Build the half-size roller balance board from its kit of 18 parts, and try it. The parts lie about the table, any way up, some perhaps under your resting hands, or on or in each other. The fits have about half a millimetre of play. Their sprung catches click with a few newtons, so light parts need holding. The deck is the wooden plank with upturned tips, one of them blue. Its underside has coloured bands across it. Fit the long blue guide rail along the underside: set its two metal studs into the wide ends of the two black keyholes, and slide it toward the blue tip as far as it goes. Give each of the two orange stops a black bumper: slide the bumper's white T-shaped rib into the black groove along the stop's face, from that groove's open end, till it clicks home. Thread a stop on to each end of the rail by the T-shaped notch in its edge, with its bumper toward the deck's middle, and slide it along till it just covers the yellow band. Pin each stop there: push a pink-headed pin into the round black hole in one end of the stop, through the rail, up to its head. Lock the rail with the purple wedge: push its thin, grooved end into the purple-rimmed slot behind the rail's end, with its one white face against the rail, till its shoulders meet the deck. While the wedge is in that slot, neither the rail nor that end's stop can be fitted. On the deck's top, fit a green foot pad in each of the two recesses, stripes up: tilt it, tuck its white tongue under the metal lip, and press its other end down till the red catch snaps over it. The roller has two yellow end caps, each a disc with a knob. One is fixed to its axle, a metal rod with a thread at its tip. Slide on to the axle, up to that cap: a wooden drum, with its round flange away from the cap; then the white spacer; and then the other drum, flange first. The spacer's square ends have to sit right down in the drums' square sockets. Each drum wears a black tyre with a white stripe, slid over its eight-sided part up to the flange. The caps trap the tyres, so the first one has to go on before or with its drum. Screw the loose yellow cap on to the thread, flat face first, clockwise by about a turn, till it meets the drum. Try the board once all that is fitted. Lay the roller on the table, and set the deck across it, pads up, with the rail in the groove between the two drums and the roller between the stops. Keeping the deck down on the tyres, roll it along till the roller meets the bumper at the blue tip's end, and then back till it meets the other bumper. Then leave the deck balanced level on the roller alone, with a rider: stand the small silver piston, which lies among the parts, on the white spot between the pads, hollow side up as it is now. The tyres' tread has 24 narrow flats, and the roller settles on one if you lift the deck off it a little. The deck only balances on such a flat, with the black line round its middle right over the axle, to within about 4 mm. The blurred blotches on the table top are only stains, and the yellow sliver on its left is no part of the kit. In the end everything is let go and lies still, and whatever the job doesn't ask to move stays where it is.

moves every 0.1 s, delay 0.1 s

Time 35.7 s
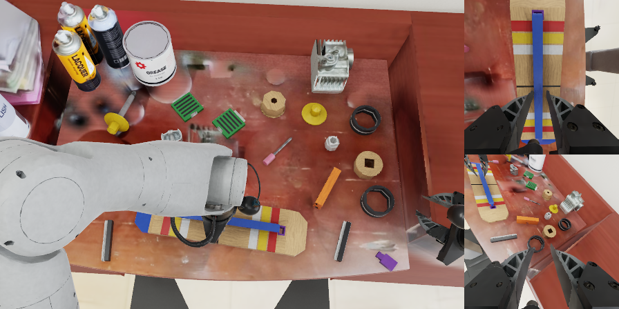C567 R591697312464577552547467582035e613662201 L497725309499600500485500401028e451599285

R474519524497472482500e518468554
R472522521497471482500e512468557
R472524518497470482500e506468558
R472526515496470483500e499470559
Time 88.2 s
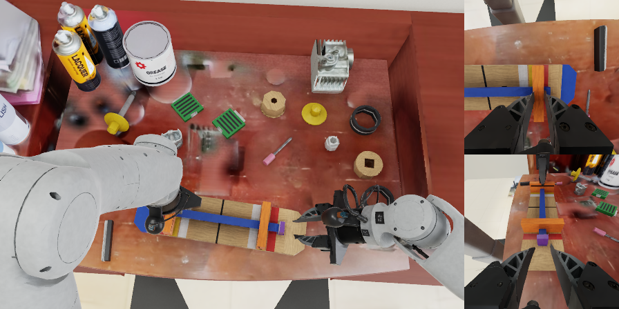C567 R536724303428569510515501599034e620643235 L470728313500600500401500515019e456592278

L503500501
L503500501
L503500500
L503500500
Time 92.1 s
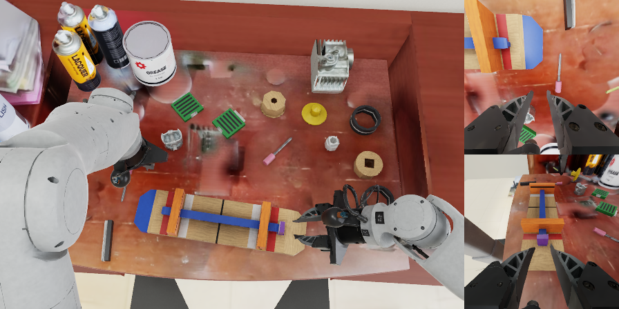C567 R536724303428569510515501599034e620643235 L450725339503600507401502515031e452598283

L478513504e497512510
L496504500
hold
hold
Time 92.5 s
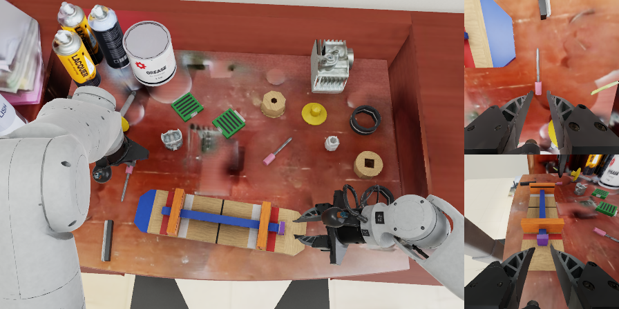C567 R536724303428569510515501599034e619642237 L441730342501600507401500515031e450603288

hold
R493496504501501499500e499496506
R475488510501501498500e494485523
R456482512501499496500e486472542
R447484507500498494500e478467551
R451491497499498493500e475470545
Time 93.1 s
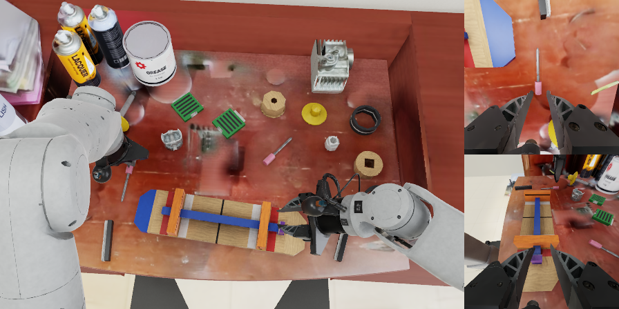C567 R525719308431571512517500599034e617636245 L441730342501600507401500515031e450603288

R468497493500498495500e481480529
R487499495e491492512
R498500499
hold
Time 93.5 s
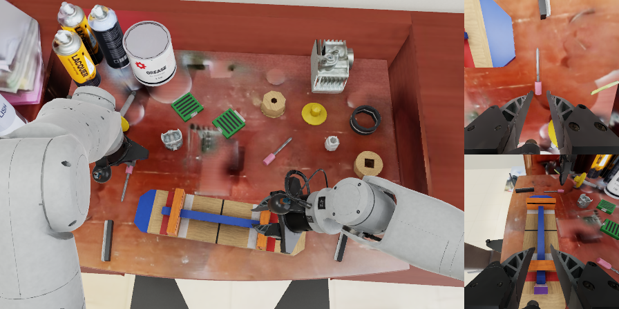C567 R514718307435575511515499599034e610629258 L441730342501600507401500515031e450603288

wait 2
R493508501e493499511
R481522503e481500529
R478527501e478503533
R488516498e488503518
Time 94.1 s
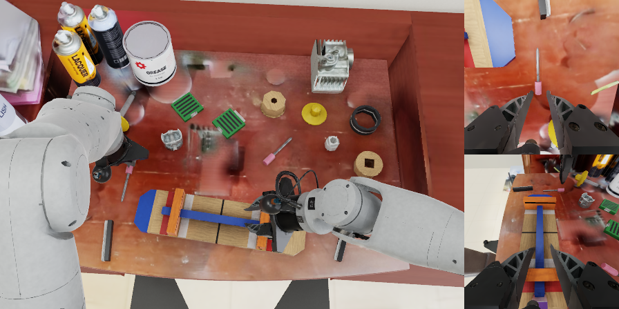C567 R509723308435575511516499599034e608628263 L441730342501600507401500515031e450603288

R497504499
hold
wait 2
R498502501
R496505501
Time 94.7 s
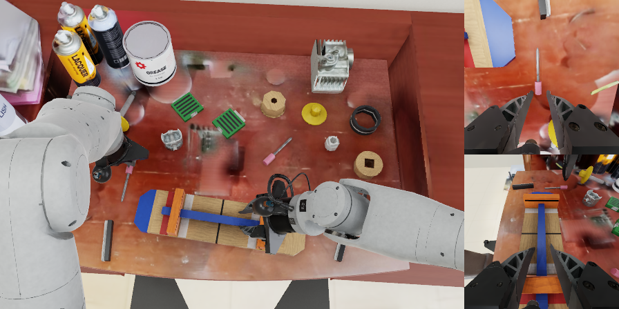C567 R507725308435575511515499599034e605629267 L441730342501600507401500515031e450603288

R495506500
R495505499
R496505499
R497503500
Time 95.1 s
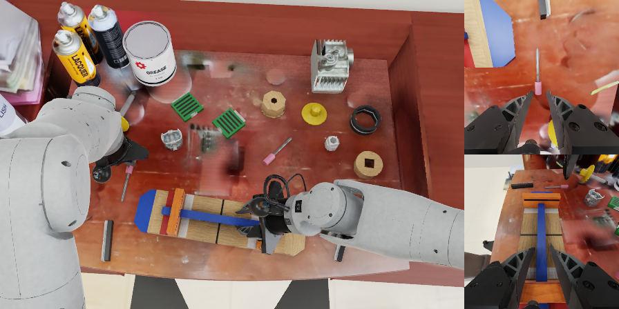C567 R505727308435575511515499599034e604630269 L441730342501600507401500515031e450603288

R497503500
R497503500
R497504499
R497503500
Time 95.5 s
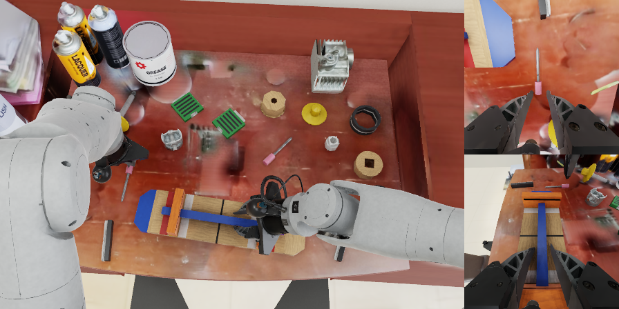C567 R504729308435575511515499599034e603630270 L441730342501600507401500515031e450603288

R498503500
R498502500
R498502500e494496505
R498502500e493495505
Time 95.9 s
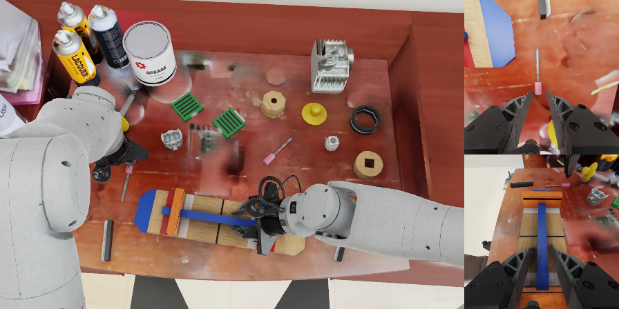C567 R503729308435575510515500599034e602631271 L441730342501600507401500515031e450603288

R499503501
R499503501
R499502500
R499502500
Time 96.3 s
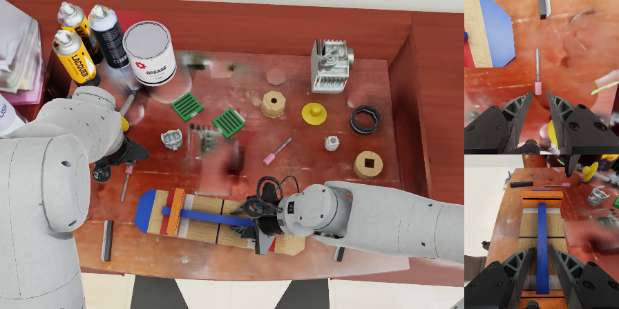C567 R502730308435575511515499599034e600630273 L441730342501600507401500515031e450603288

R498502500
R498502500
R499501500499499500466
R500501500499499500466e497497502
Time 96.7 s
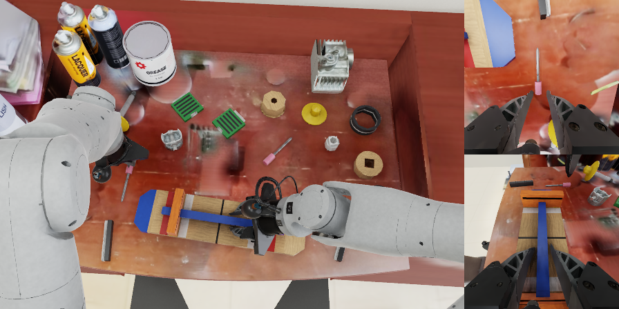C567 R502731308435575510515500599020e599630274 L441730342501600507401500515031e450603288

R500500500500500500480
R500500499500500499483
R500500500500500499483
R500500500500500500483
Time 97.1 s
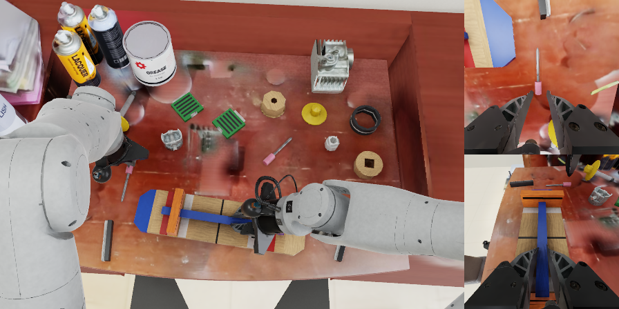C567 R502731308435575510515500599018e599629274 L441730342501600507401500515031e450603288

R500502500
R500503499
R500502499
R500502499
R500502499
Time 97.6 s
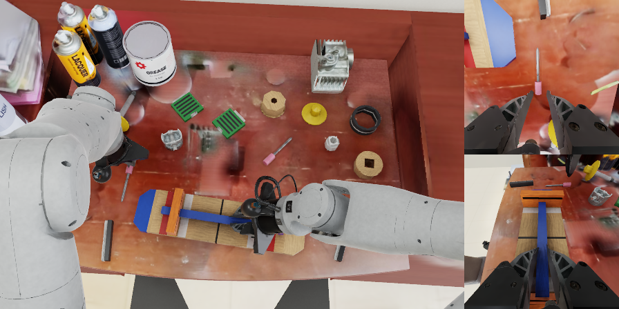C567 R502731308435575510515500599018e599629274 L441730342501600507401500515031e450604289

R500502499
R501502499
R501502499
R500502499
R500502499
R501502499
R501502499
R501502499
R500502499
R500502499
R501502499
R501502499 L500505502
R501502499 L501510503
R501502499 L501513503
R501502499 L501512503
R501502499 L501507501
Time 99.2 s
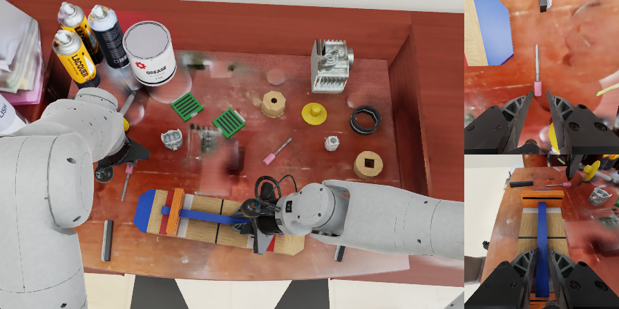C567 R502731308435575510515500599018e599629274 L441734343501600507401499516031e450606290

R501502499 L501507500
R501502499 L501508501
R501502499 L501509500
R501502499 L500507500
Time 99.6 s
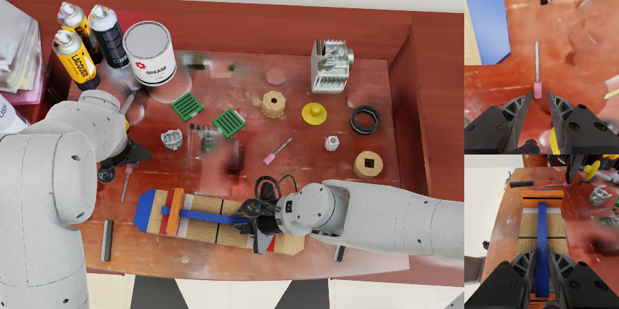C567 R502731308435575510515500599018e599629274 L441737344501600507401499516031e450608292

R501502499 L500505500
R501502499 L500504500
R501502499 L501503500500500500470
R501502499 L501501500500500499470
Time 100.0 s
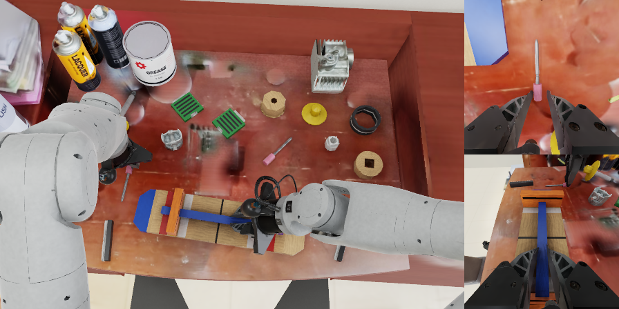C567 R502731308435575510515500599018e599629274 L441739344501600507401499516024e450610293

R501502499 L500500500500500499484
R501502499 L500500500500500500488
R501502499 L501500500500500500488
R501502499 L500500500500500500488
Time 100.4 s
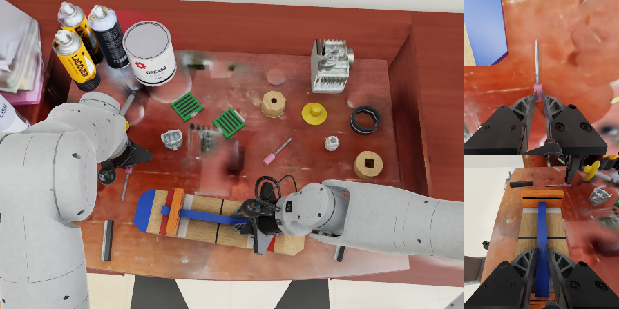C567 R502731308435575510515500599018e599629274 L441739344501600507401500516013e450609292

R501502499 L500494500
R501502499 L501488500
R501502499 L501485501
R501502499 L500486501
R501502499 L500492500
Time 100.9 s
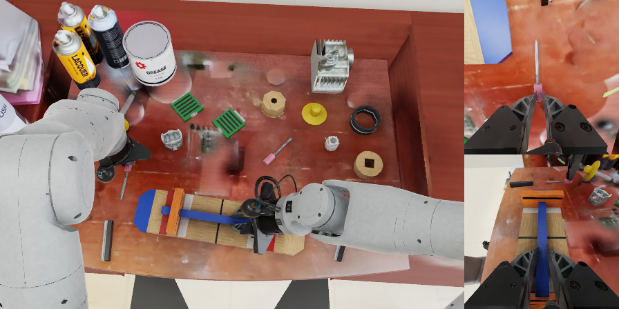C567 R502731308435575510515500599018e599629274 L442734344501600507401500516013e450607291

R501502499 L500497499
R501502499
R501502499
R501502499
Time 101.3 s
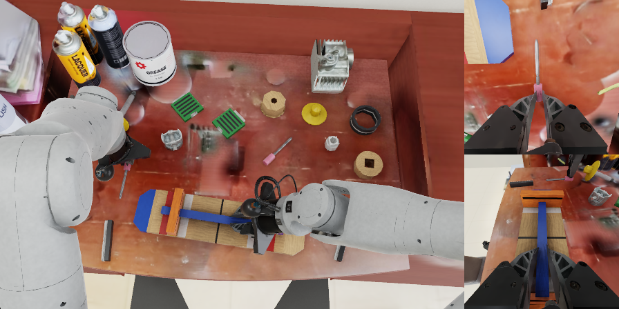C567 R502731308435575510515500599018e599629274 L442733344501600507401500516013e450606290

R501502499
R501502499
R501502499
R501502499
R501502499
R501502499
R501502499
R501502499
R501502499 L502500502500500501490e501501501
R501502499 L509500506500499503490e502501501
R501502499 L519499511501499505490e503502501
R501502499 L528497512501500506490e504502501
R501502499 L533495510501500506490e504502501
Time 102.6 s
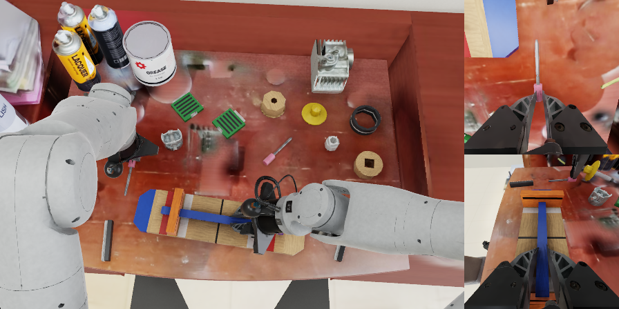C567 R502731308435575510515500599018e599629274 L445733346495600507401494514013e451606291

R501502499 L535493507500500506490e504502501
R501502499 L532491503499500505490e504502501
R501502499 L527491502500501504490e503501501
R501502499 L517494501e502501501
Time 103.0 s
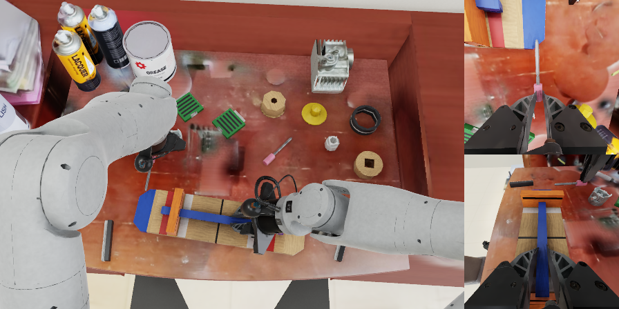C567 R502731308435575510515500599018e599629274 L457730348485599507402484514013e452607291

R501502499 L509498501e501501501
R501502499 L502499501
R501502499
R501502499
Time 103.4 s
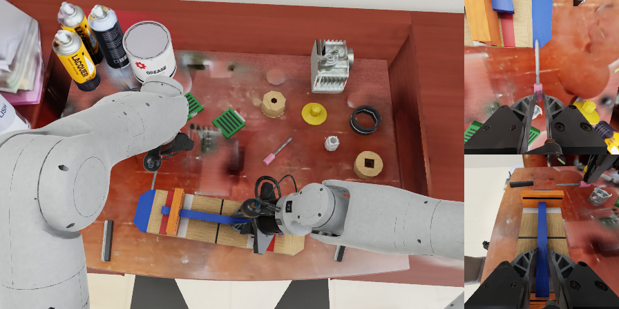C567 R502731308435575510515500599018e599629274 L461729348484598508402483514013e453607291

R501502499
R501502499
R501502499
R501502499
R501502499
R501502499
R501502499
R501502499
R501502499
R501502499
R501502499 L504502502499500501490e504504503
R501502499 L515505505499500504490e510511507
R501502499 L528509506499500506490e517519510
R501502499 L538512502497501506490e521523511
R501502499 L537512498497502505490e519522510
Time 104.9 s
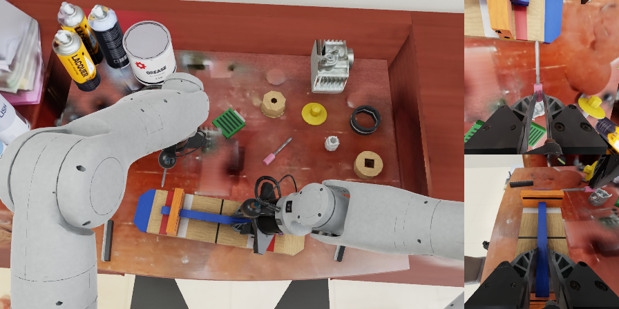C567 R502731308435575510515500599018e599629274 L468730350478597506404477514013e457611293

R501502499 L527510496498501502490e513516506
R501502499 L512506497e506507503
R501502499 L502502500
R501502499
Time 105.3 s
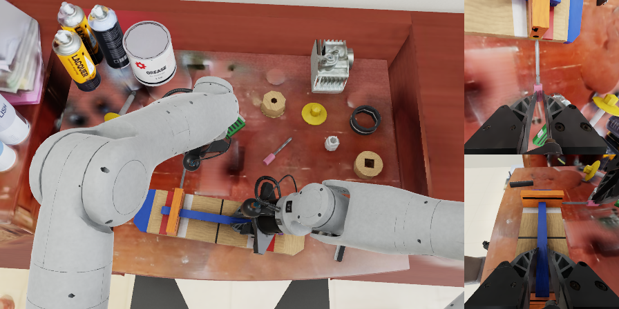C567 R502731308435575510515500599018e599629274 L476733349475597504405474515013e462617295

R501502499
R501502499
R501502499
R501502499
R501502499
R501502499
R501502499
R501502499
R501502499
R501502499
R501502499
R501502499 L501500499
R501502499 L502499499
R501502499 L502499500
R501502499
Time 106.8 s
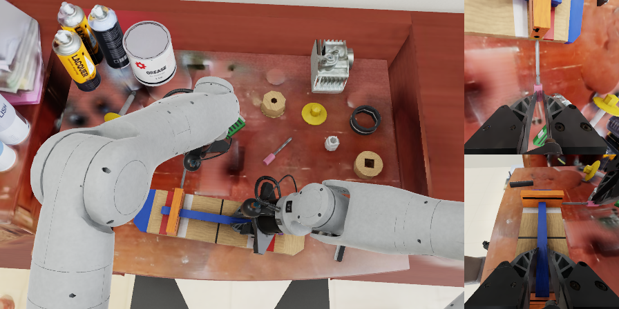C567 R502731308435575510515500599018e599629274 L477733348474597504405474515013e462617295

R501502499
R501502499
R501502499
R501502499
R501502499
R501502499
R501502499
R501502499
R501502499
R501502499
R501502499
R501502499
R501502499 L500500498
R501502499 L500500497
R501502499 L500500496
R501502499 L500500497
R501502499 L499501497
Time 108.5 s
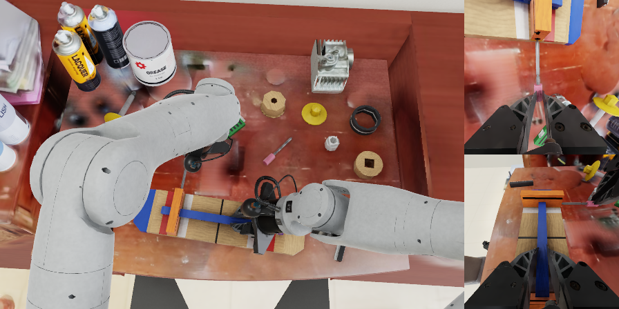C567 R502731308435575510515500599018e599629274 L477733347474597504405474515013e462616295

R501502499 L499501497
R501502499 L499501497
R501502499 L500500497
R501502499 L500500496
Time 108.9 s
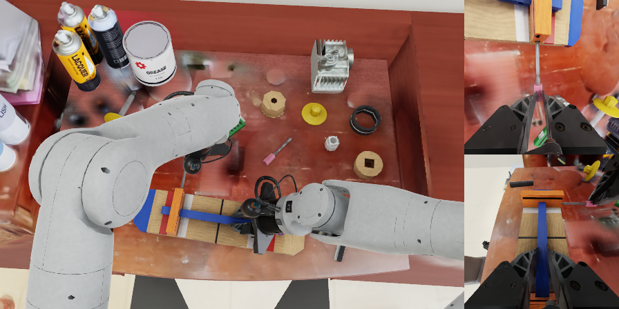C567 R502731308435575510515500599018e599629274 L477733347474596504405474515013e462616295

R501502499 L500500496
R501502499 L499501497
R501502499 L500501498
R501502499
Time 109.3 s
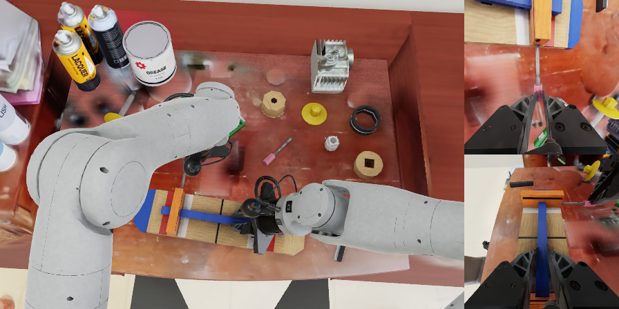C567 R502731308435575510515500599018e599629274 L477733345474596504405474515013e462615294

R501502499
R501502499
R501502499
R501502499
R501502499
R501502499
R501502499
R501502499
R501502499
R501502499
R501502499
R501502499
R501502499 L499500494
R501502499 L498500488
R501502499 L498500486
R501502499 L499499489
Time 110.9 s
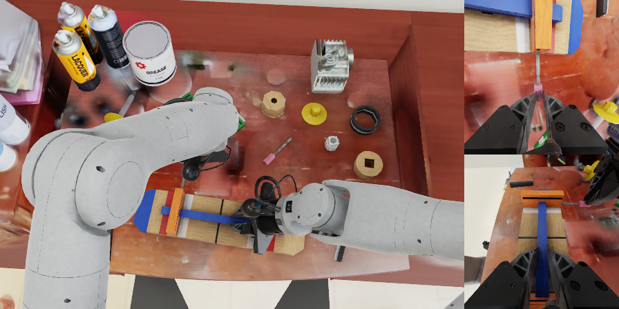C567 R502731308435575510515500599018e599629274 L476733342474597505405474515014e461613294

R501502499 L499499489
R501502499 L499499489
R500502499 L499499490
R500502499 L499499491
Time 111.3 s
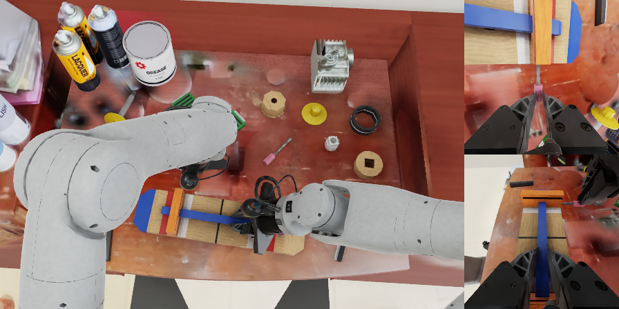C567 R502731308435575510515500599018e599629274 L475733338474597505405474515014e461611292

R501502499 L499500492
R501502499 L499500493499500501490
R501502499 L500500493
R501502499 L500500493
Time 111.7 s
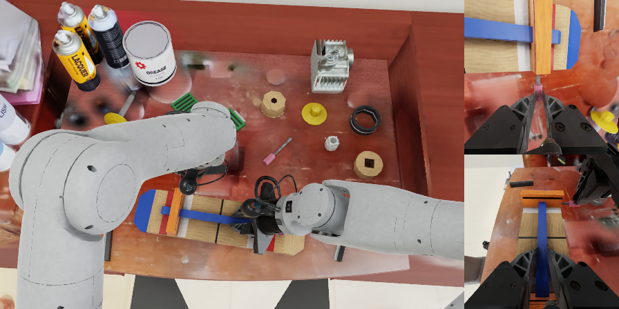C567 R502731308435575510515500599018e599629274 L475733335474596504405474515014e460609292

R501502499 L500500493
R501502499 L500500495
R501502499 L500500495
R501502499 L499500495
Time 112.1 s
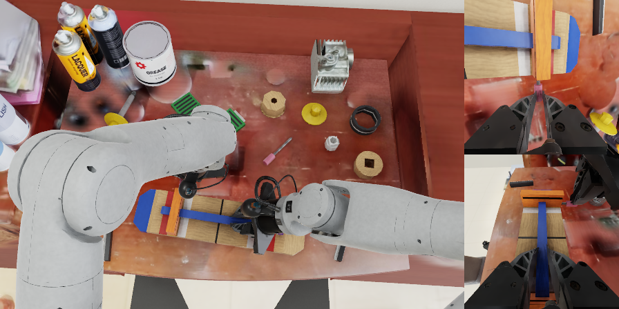C567 R502731308435575510515500599018e599629274 L475733334474596504405473515014e461609291

R501502499 L500500495
R501502499 L500500495
R501502499 L500500495
R501502499 L500500495
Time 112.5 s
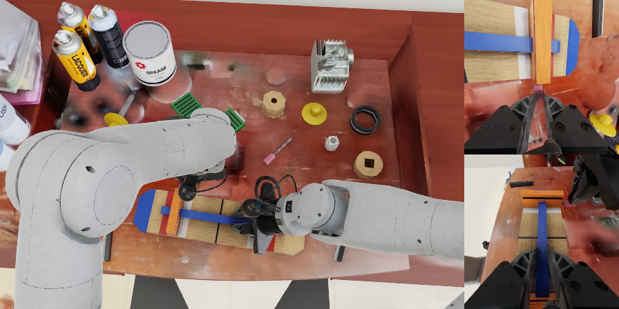C567 R502731308435575510515500599018e599629274 L474733332473596504405473515014e460608291

R501502499 L500500496
R501502499 L500500496
R501502499 L500500495
R501502499 L500500495
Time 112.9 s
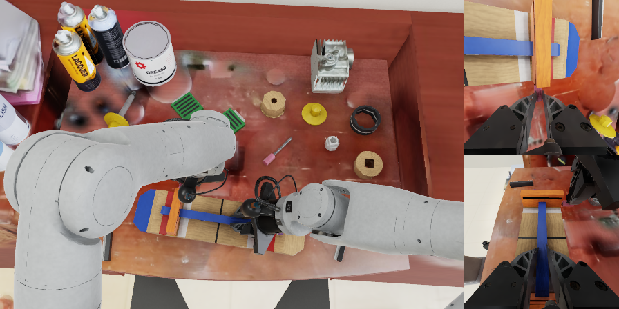C567 R502731308435575510515500599018e599629274 L474733331473596504405473515014e460607290

R501502499 L500500495
R501502499 L500500495
R501502499 L500500496
R501502499 L500500497
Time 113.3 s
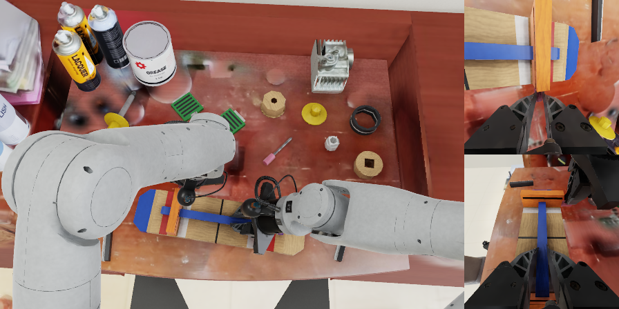C567 R502731308435575510515500599018e599629274 L474733330474596504405473515014e460607290

R500502499 L500500497
R501502499 L500501497
R501502499 L500501497
R501502500 L500500498
R501502500 L500500498
R501502499 L500500498
R501502499 L500500498
R501502499 L500501498
R501502500 L500501498
R501502500
R501502500
R501502500
R501502499 L500500498500499500514
R501502500 L500500498500499500512
R501502500 L500500499500500500508
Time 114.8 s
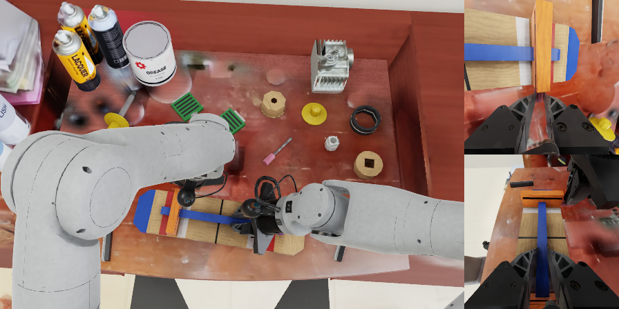C567 R501731308435575510515500599018e599629274 L474733329474596503405474515020e460607290

R501502500 L500499504
R501502500 L499499504
R501502500 L499499504
R501502500 L501493504
R501502500 L502487504
R501502500 L503483505
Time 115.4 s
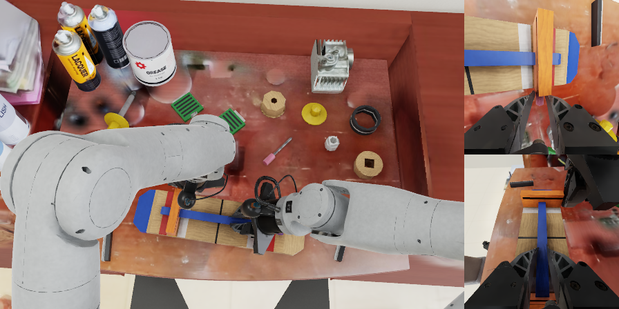C567 R501731308435575510515500599018e599629274 L475732328474597502405474515024e460606289

R501502500 L502485505
R501502500 L501485505501500500510
R501502499 L500484504501500500510
R501502500 L500483506502499500506
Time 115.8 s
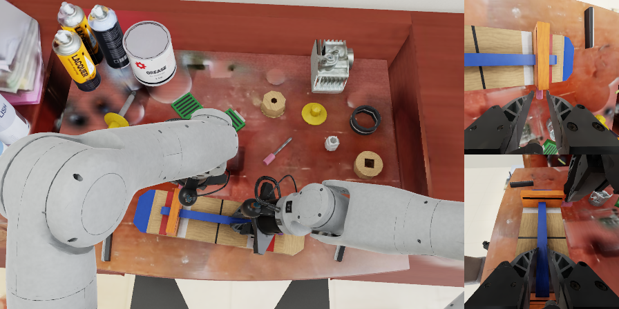C567 R501731308435575510515500599018e599629274 L476726328474597502405474516033e460602287

R501502500 L499483505
R501502500 L499482505
R501502500 L499486505
R501502500 L499493505
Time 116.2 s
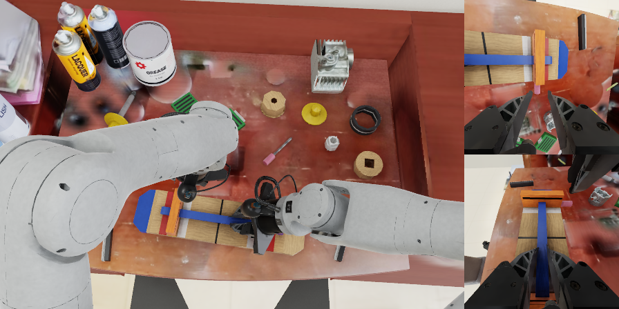C567 R501731308435575510515500599018e599629274 L476721328474597502405474515034e459600285

R501502499 L499497504
R501502500 L499498503
R501502500 L499498504
R501502500 L499498504
R501502500 L499498504
R501502500 L499498504
R501502499 L499498504
R501502500 L499498503
R501502500 L499499502
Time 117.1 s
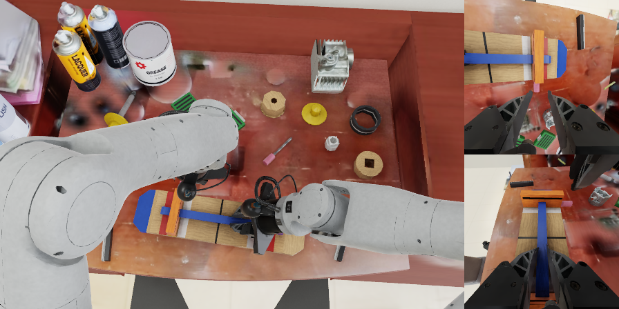C567 R501731308435575510515500599018e599629274 L476719328474597503405474515034e458599284

R501502500
R501502500
R501502500
R501502500 L489500502501499501500e496498499
R501502500 L461500503503496500500e481493495
R501502500 L429502497504493498500e463487488
R501502500 L410506482503491496500e448485481
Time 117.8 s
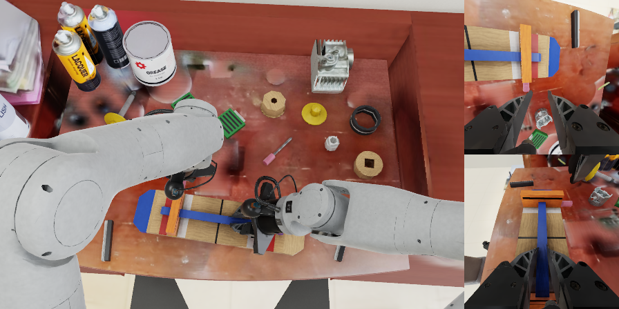C567 R501731308435575510515500599018e599629274 L465720330474597506404474511034e453597282

R501502500 L414513461501490492500e440488475
R501502500 L434520442498491487500e439492471
R501502499 L463522433496493484500e445497471
R501502499 L487519440496495484500e456501474
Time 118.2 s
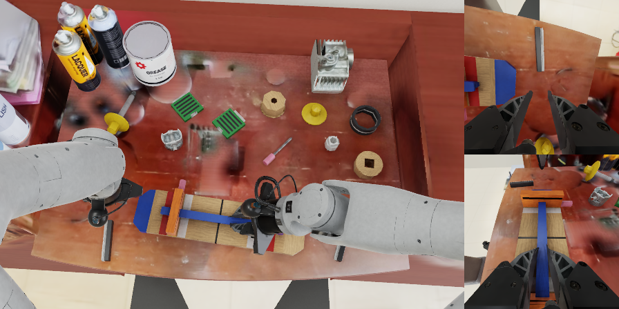C567 R501731308435575510515500599018e599629274 L434726315487599504401487501034e431593274

R501502500 L501512460497497488500e473502483
R501502500 L502504483499498495500e489501493
R501502500 L501500497
R501502500
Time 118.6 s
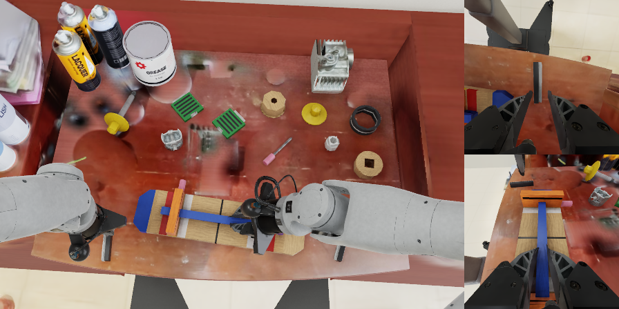C567 R501731308435575510515500599018e599629274 L432730301500600500400500497034e420594269

R501502500
R501502500
R501502500
R501502499
R501502499
R501502500
R501502500
R501502500
R501502500
R501502500
R501502500
R501502499 L500506500
R501502500 L500511501
R501502500 L500513501
R501502500 L500512501
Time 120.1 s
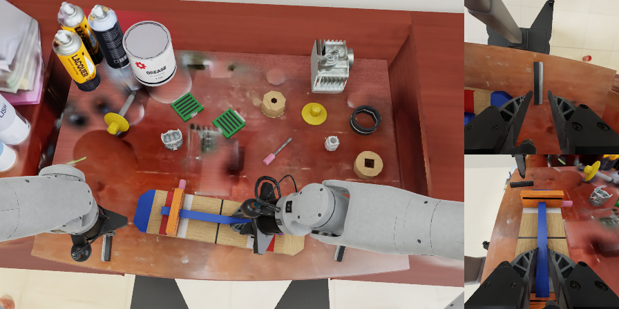C567 R501731308435575510515500599018e599629274 L433733301500600500400500497034e420595271

R501502500 L500511501
R501502499 L500510501
R501502500 L500509501
R501502500 L500507501
